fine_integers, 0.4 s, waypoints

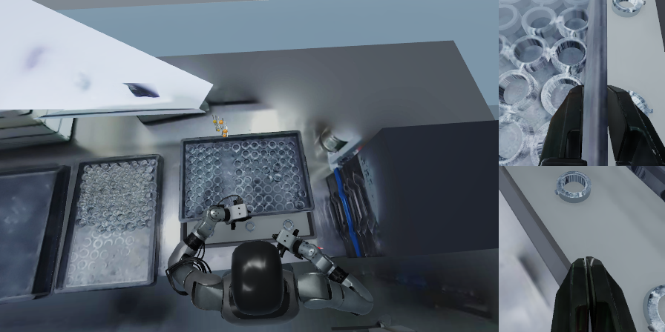R 165 -83 39, 42 66 -63, 84 -54 0, 0. L 251 19 63, 7 -79 -61, -100 -7 -2, 16. Camera 73 33 1053, 37 -2 -93, -5 -100 1
16503,-8262,3912,-21978,-12103,-10559,0,25094,1879,6348,17409,-16325,8744,1576

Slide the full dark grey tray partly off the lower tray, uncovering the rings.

17857,-8777,6012,-23265,-13190,-8519,2200,24315,1683,8699,17613,-16510,8116,2780
